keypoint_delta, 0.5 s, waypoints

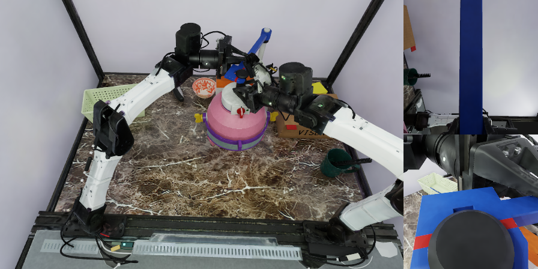R 116 529 529, -68 34 65, 69 0 72, 26. L 139 485 601, 100 2 -4, 2 -100 3, 18. Camera 863, 0 83 56, 100 0 0

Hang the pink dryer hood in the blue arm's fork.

R493496503516504517480504479 L510502490500514491500486493
